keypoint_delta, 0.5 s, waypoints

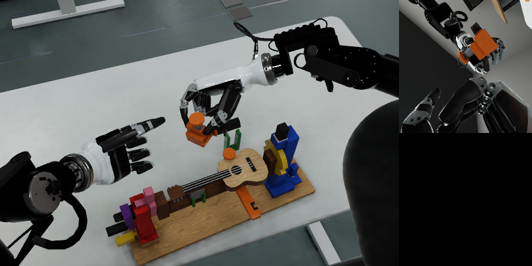R -6 606 441, -54 10 -84, -82 16 55, 31, tips -46 121 179, -51 175 197, -52 124 145, -72 130 134, -91 136 124. L -72 569 427, 70 -29 65, -21 79 58, 82, tips 50 92 184, 50 204 191, 55 125 144, 76 130 135, 96 133 126. Camera 858, 0 82 58, 100 0 0

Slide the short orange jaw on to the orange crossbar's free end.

R500500500475505516525495483t500500500i500501500r500500500 L576511444447545523401496594t500500500i500500500
